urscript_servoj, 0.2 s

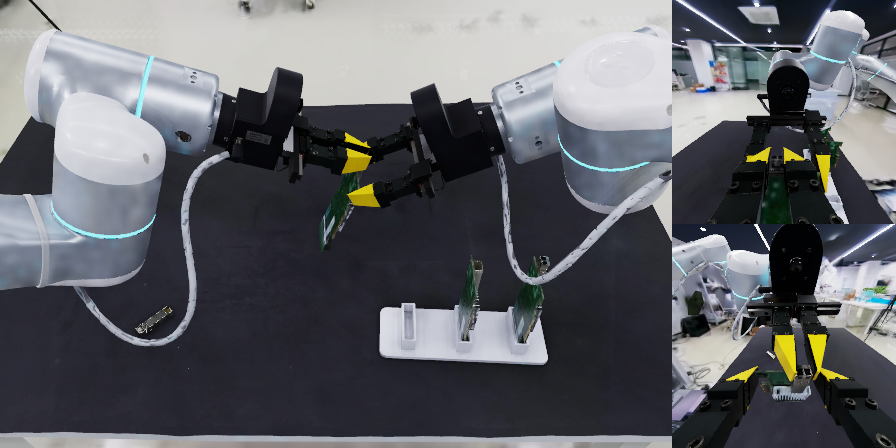R joints 2 -47 21 95 10 54 -82, 633 -22 205, -1 92 -38, 100 1 -1, 63. L joints 18 -45 -24 107 -15 62 101, 647 -22 230, 1 -93 -37, -100 -2 0, 13. Camera 110 12 696, 67 0 -74, -4 -100 -3
servoj([0.0392, -0.8275, 0.3739, 1.6602, 0.1785, 0.9473, -1.4245]) # right
rq_move(66) # right
servoj([0.3188, -0.7870, -0.4215, 1.8702, -0.2632, 1.0810, 1.7662]) # left
rq_move(217) # left

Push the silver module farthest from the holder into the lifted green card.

servoj([0.0379, -0.8281, 0.3751, 1.6603, 0.1780, 0.9490, -1.4261]) # right
rq_move(116) # right
servoj([0.3238, -0.7870, -0.4224, 1.8738, -0.2627, 1.0824, 1.7699]) # left
rq_move(178) # left
